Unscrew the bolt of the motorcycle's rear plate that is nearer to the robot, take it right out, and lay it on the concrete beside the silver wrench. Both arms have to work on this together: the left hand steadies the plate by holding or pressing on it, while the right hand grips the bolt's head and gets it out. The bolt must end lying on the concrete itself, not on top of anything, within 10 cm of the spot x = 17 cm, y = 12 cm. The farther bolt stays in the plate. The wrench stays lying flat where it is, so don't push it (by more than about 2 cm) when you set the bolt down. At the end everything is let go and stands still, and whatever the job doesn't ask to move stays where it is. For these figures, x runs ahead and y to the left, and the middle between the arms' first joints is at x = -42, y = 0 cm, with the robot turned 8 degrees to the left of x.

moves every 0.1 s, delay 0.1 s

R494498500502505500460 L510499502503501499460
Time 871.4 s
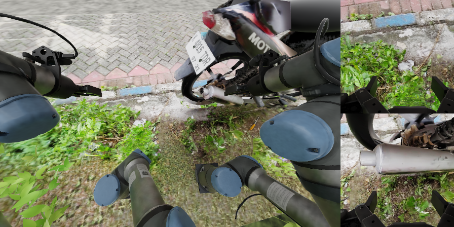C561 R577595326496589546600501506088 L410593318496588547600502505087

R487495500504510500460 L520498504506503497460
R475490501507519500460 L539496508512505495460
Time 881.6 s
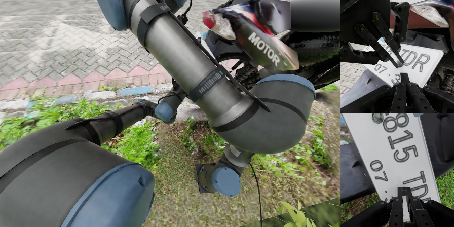C561 R537578371578561513562421496009 L535583361554489584582483445000

R496497500456465492492
R494495499462470493492
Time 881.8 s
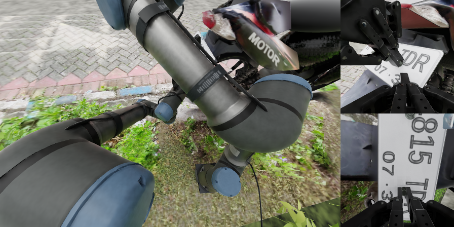C561 R537577371579560514552424539009 L535583361554489584582483445000

R492495499466474494492
R490493499475480496492
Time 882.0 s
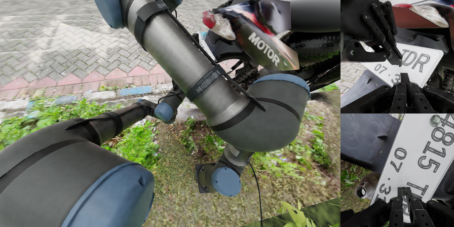C561 R535576370579560514541432561009 L535583361554489584582483445000

R489493499479484497492
R490495498487490498492
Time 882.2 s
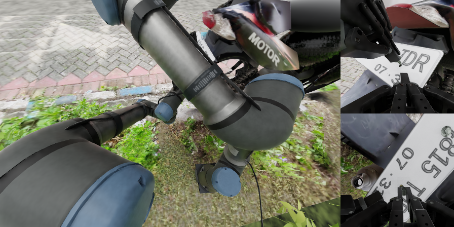C561 R534574370578561514536438570009 L535583361554489584582483445000

R491496498492494498492
R494499499497498499492
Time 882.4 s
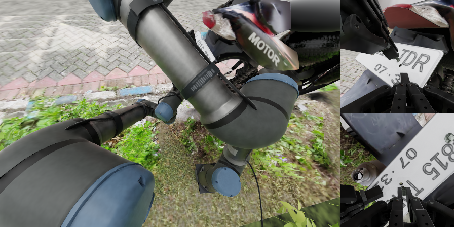C561 R533573370578561514532442575009 L535583361554489584582483445000

R496500500
R498502500
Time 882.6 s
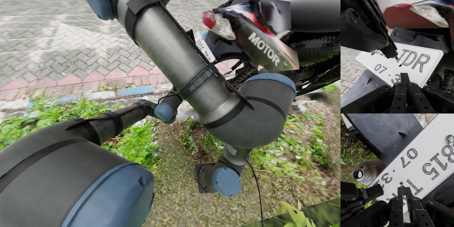C561 R532573370578561514531443576009 L535583361554489584582483445000

hold
hold
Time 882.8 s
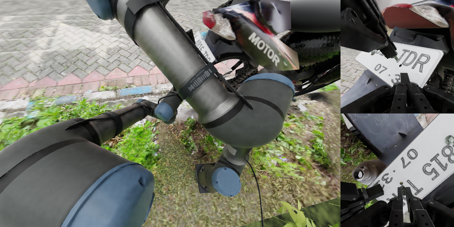C561 R532573370579560513531443576009 L535583361554489584582483445000

L500501499
hold
R495498499 L496501497497499501500
R490495499 L493501495495498502500
R484493498502501503492 L481504488490496504500
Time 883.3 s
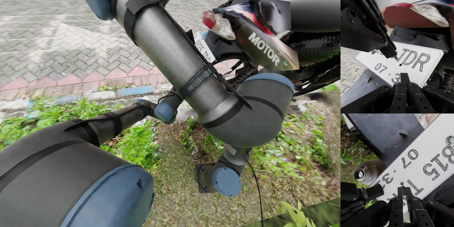C561 R531573369579560513531443576009 L534583361553493584583482447000

R482493498504502505492 L471506482488495505500
R479495498508503510492 L454511477485493507500
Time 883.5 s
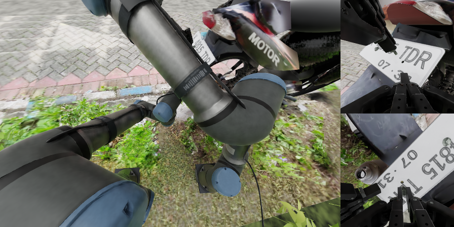C561 R527571369576563514535442574009 L527585357550503587585480452000

R477496499510504513492 L444515475485493507500
R474499499514506520492 L435519474484492507500
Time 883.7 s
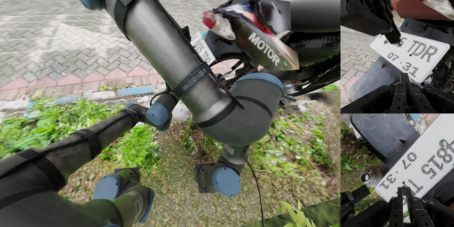C561 R522571369570569517542441569009 L517588352545514588588480458000

R472500498517508524492 L432521474484493507500
R469505498519508527492 L430520475483493508500
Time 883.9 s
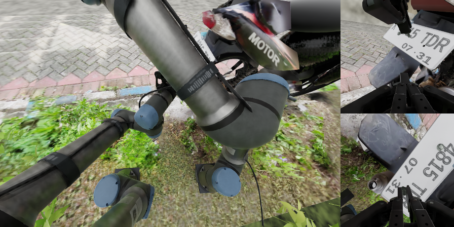C561 R518571369562576520551441562009 L508591348541523588591480463000

R466508498519508526492 L429518475483493508500
R463515498518508526492 L429515476483492507500
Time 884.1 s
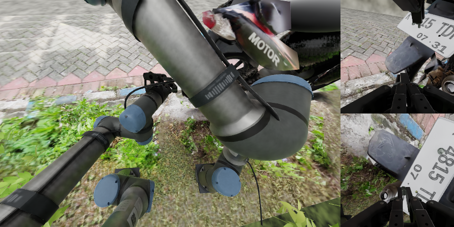C561 R512572368550582527564444552009 L495595344536535586593481469000

R460519498518509526492 L428514477484492507500
R457531498519508527492 L427511477484493507500
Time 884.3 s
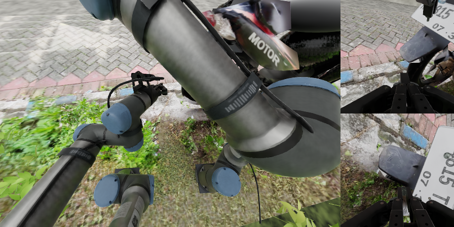C561 R503577368534587536578452540009 L478598339529548583596482477000

R456539498519508526492 L427509477484493507500
R457553498519508526492 L427504478483493507540
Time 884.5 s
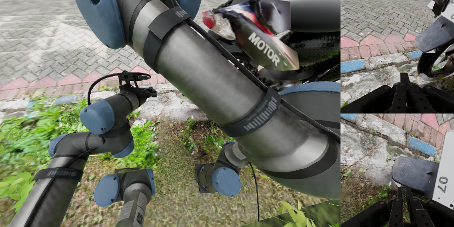C561 R497583368525587543585459533009 L468600335525555580597484481000

R459560499518509526492 L427501478483493508540
R466568499517508525492 L426497479484493508540
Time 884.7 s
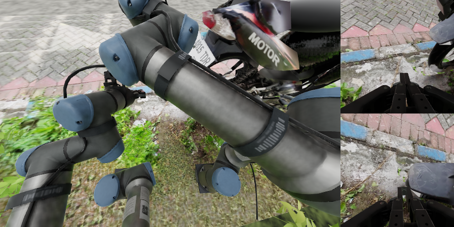C561 R489594368513584552593471524009 L455600331518565574598487487014

R472571499516507523492 L426495479484493508540
R480574499513506519492 L427491479484492507540
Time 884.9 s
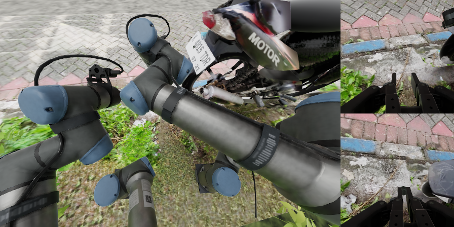C561 R484607367503580560597483517009 L442600328512573568599490493039

R483575499512505516492 L427489479483492508540
R488577499508504511492 L435488482485493507535
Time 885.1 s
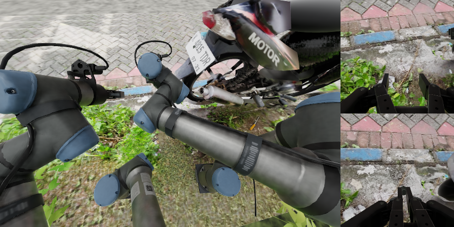C561 R480620367497575566599493513009 L428598323505580560600495499065

R491578499506503508492 L443488485487495506522
R496579499503502504492 L460489489491496504510
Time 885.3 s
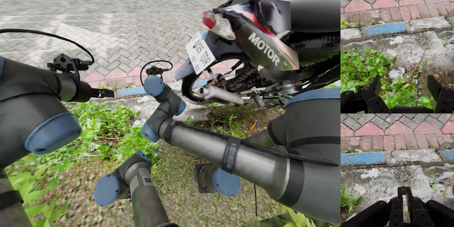C561 R478634367494572569599498510009 L418595321500585552600499503087

R499579499 L471491492493497503500
R502579499 L487496496497498501500
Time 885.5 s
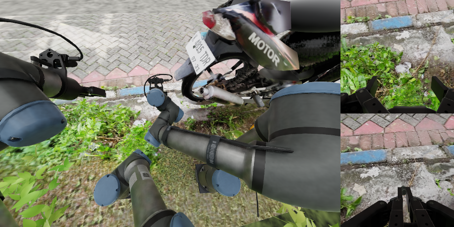C561 R478649367493571571600500510009 L412594319497587548600501505087

R504579499 L494498498
R506580499
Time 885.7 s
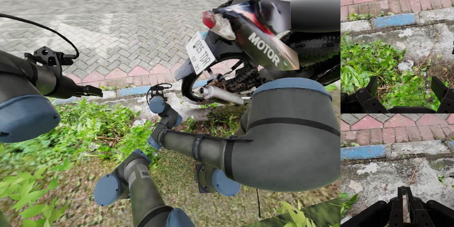C561 R479667367493570571600500510009 L410593319496588547600501505087

R508579499
R511579499
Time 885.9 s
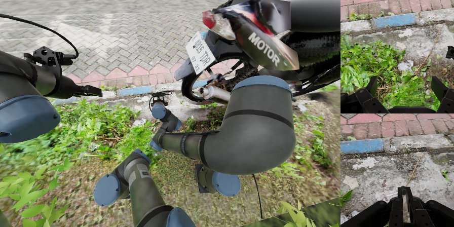C561 R480677367493570571600500510009 L410593319496588547600501505087

R513579499
R513573499
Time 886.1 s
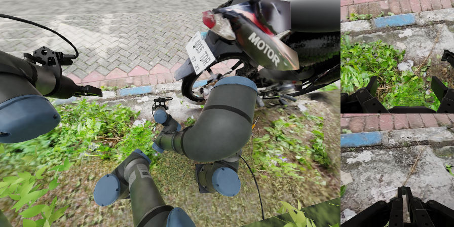C561 R482692366493570571600500510009 L410593318496588548600501506087

R513567499
R511555500
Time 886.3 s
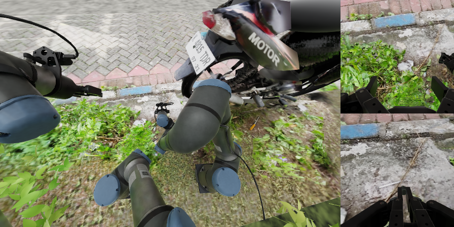C561 R484704366493570571600500510009 L410593318496588548600501506087

R511548500
R507534501
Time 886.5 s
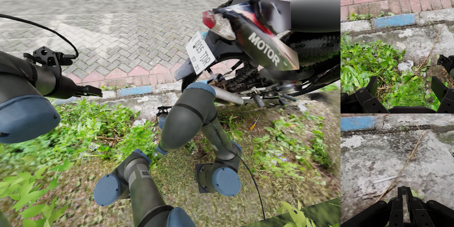C561 R486713366493571571600500510009 L410593318496588548600501506087

R506526500
R503512500
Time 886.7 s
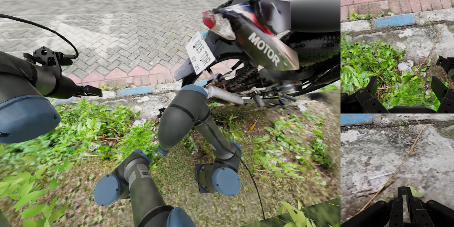C561 R487718366493571571600500510009 L410593318496588548600501506087

R502506500
hold
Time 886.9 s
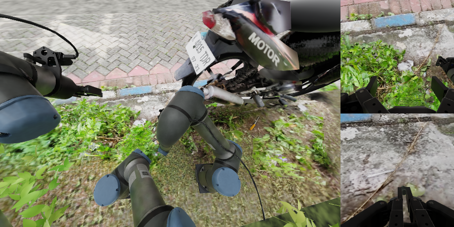C561 R487720366493571571600500510009 L410593318496588548600501506087

hold
R500505507
R499509514
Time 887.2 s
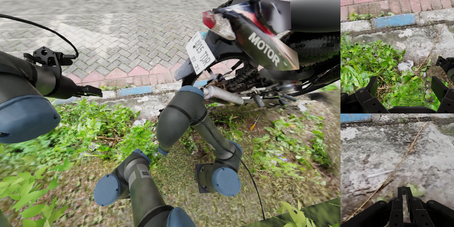C561 R487720366493571571600500510009 L410593318496588548600501506087

R498516523
R498520527
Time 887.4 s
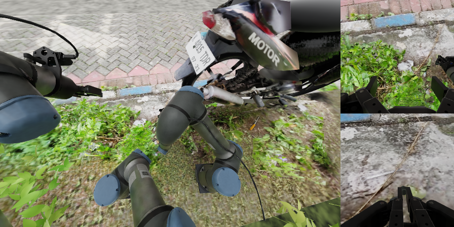C561 R487722370493571571600500510009 L410593318496588548600501506087

R498524528
R499526526
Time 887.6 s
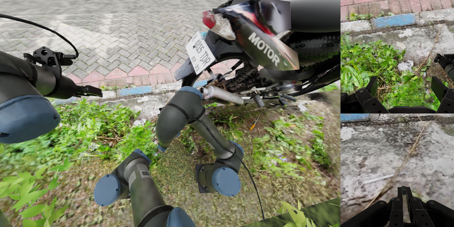C561 R486726375493571571600500510009 L410593318496588548600501506087

R499524519
R500522515
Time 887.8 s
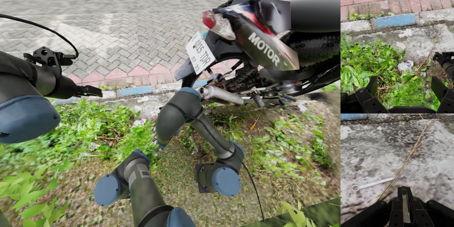C561 R486731380493571571600500510009 L410593318496588548600501506087

R500516508
R500513506
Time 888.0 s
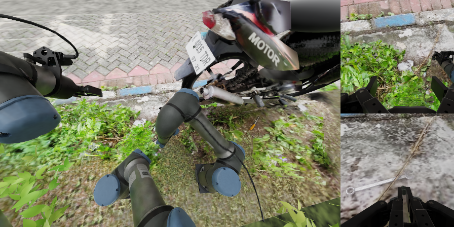C561 R486734381493571571600500510009 L410593318496588548600501506087

R500507503
R500505502
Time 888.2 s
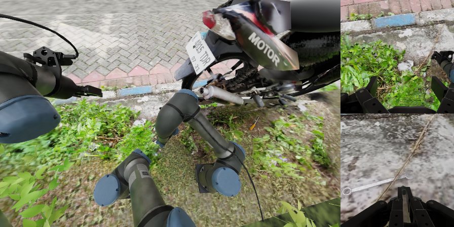C561 R486736382493571570600500510009 L410593318496588548600501506087

R500502501
hold
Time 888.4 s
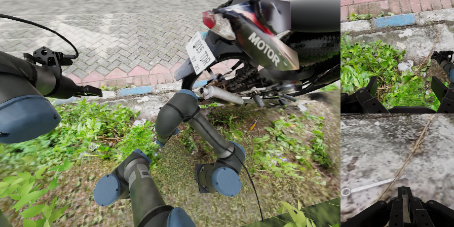C561 R486736382493570571600500510009 L410593318496588548600501506087

hold
hold
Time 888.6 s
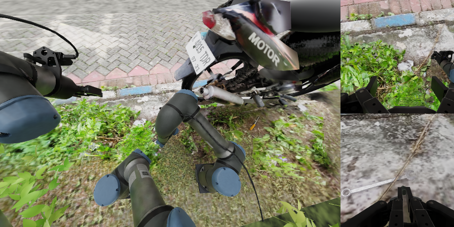C561 R486736382493570571600500510009 L410593318496588548600501506087

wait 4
R501501500499500500525
R501501500499500500525
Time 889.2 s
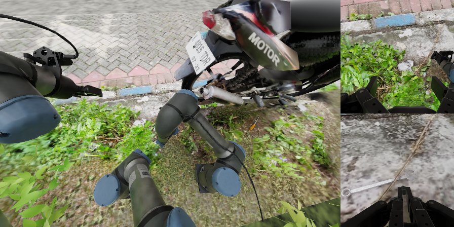C561 R486736382493571570600500510014 L410593318496588548600501506087

R501499500499500500525
R500495500500500500515
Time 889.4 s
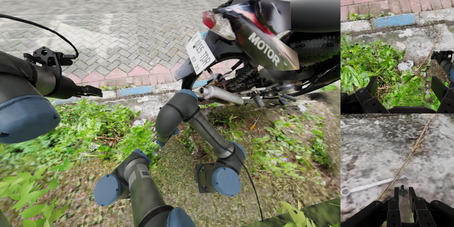C561 R486736382493571570600500510032 L410593318496588548600501506087

R500487499500500500513
R500482499500500500511
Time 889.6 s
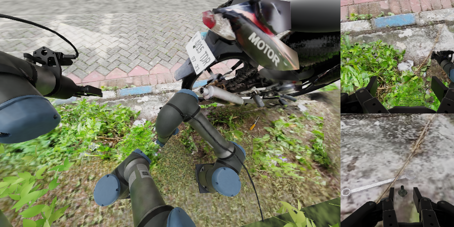C561 R486735382493571570600500510033 L410593318496588548600501506087

R500468494500500500511
R500459490
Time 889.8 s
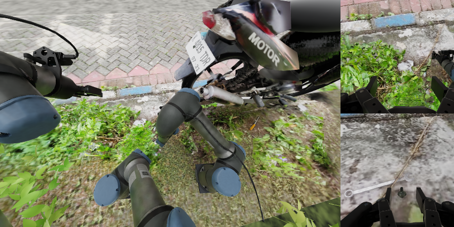C561 R486731382493571570600500510045 L410593318496588548600501506087

R501452484
R501454482
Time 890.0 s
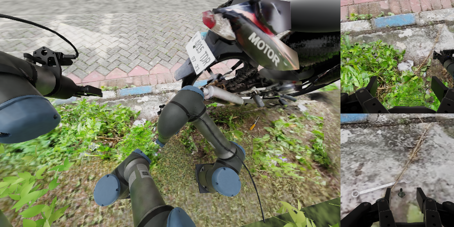C561 R486722379493571570600500510045 L410593318496588548600501506087

R501460481
R501464481
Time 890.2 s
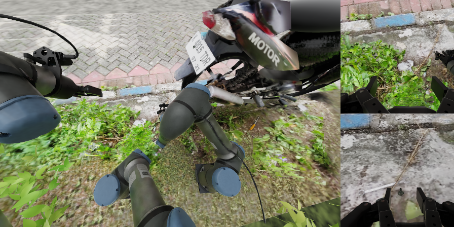C561 R487714375493571570600500510045 L410593318496588548600501506087

R501474486
R500481489
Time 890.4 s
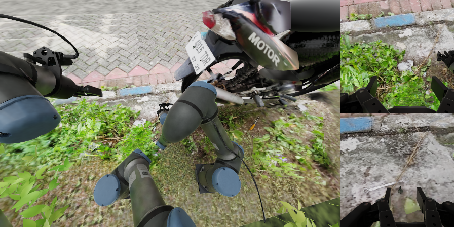C561 R487709372493571570600500510045 L410593318496588548600501506087

R500492495
R500496497
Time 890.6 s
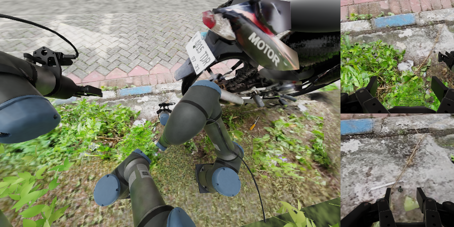C561 R487707371493571570600500510045 L410593318496588548600501506087

hold
hold
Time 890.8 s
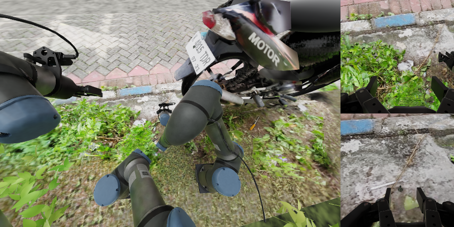C561 R487707371493571570600500510045 L410593318496588548600501506087

hold
hold
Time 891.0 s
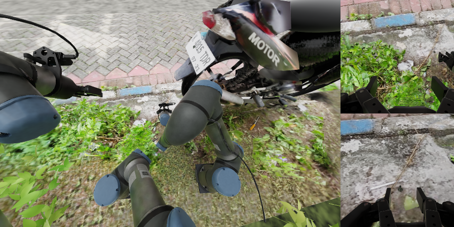C561 R487706371493571570600500510045 L410593318496588548600501506087

hold
hold
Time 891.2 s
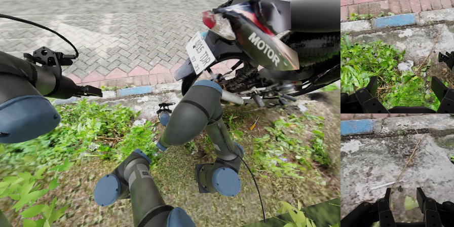C561 R487706371493571570600500510045 L410593318496588548600501506087

hold
hold
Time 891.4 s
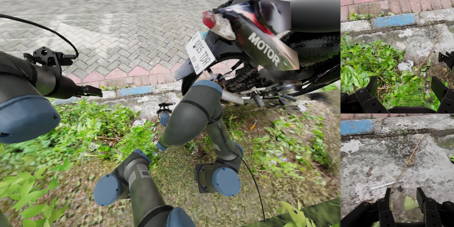C561 R487706371493571570600500510045 L410593318496588548600501506087

hold
hold
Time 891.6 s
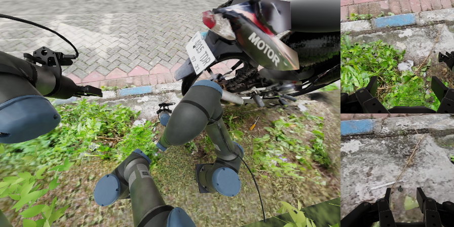C561 R487706371493571570600500510045 L410593318496588548600501506087

hold
hold
